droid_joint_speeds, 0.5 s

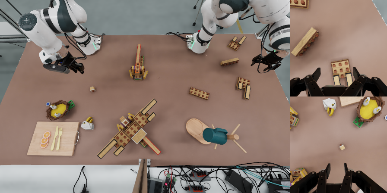R joints 0 -21 15 -141 7 120 22, 412 -414 280, -1 0 -100, -21 -98 0, 43. L joints -46 37 93 -140 -46 129 -67, 311 877 148, -2 3 -100, 55 84 2, 89. Camera 827 28 939, -34 -2 -94, 0 100 -2

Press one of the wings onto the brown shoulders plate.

[0.00, 0.00, 0.00, 0.00, 0.00, 0.00, 0.00, 0.52, 0.22, 0.04, -0.31, 0.09, -0.15, 0.06, -0.18, 0.00]
